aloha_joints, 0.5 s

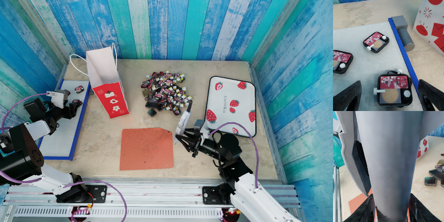R joints 25 41 11 23 -37 9, 205 -100 193, 47 88 -11, 85 -48 -23, 32. L joints 29 96 42 16 36 24, 403 421 79, 84 -19 -50, -22 -98 0, 61. Camera -45 -38 839, 47 -1 -88, 1 -100 2
[0.513, 1.681, 0.737, 0.286, 0.622, 0.426, 0.68, 0.434, 0.722, 0.198, 0.398, -0.642, 0.152, 0.35]

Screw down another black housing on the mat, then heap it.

[0.497, 1.711, 0.720, 0.323, 0.593, 0.406, 0.68, 0.434, 0.722, 0.198, 0.398, -0.642, 0.152, 0.00]
